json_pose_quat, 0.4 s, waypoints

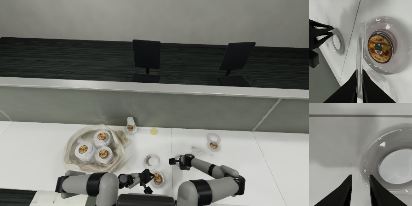R 356 -227 36, 0 0 -100, 100 1 0, 24. L 260 -9 94, 33 -69 -64, -28 58 -77, 5. Camera -101 -22 1197, 69 3 -72, 6 -100 2
{"right": {"position": [0.356, -0.227, 0.036], "rotation": [0.000, -0.704, -0.710, 0.003], "gripper": 0.024}, "left": {"position": [0.260, -0.009, 0.094], "rotation": [0.095, -0.202, 0.883, -0.412], "gripper": 0.005}}

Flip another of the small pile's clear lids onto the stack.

{"right": {"position": [0.357, -0.224, 0.015], "rotation": [-0.002, -0.702, -0.712, 0.001]}, "left": {"position": [0.254, 0.002, 0.077], "rotation": [0.092, -0.200, 0.883, -0.414], "gripper": 0.024}}
